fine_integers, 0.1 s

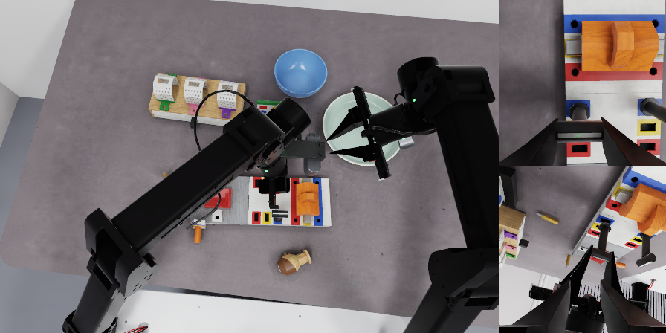R 394 -138 173, -11 69 -71, -92 -34 -19, 25. L 347 -40 92, 1 -26 -97, -100 -7 1, 34. Camera 144 5 763, 31 3 -95, 9 -100 0
39416,-13760,17280,-20829,13379,6791,2490,34675,-4003,9175,21545,-20062,2821,3351

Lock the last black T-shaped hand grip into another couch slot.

39395,-13762,17255,-20816,13407,6802,2443,34704,-4136,8670,21529,-20059,2945,0
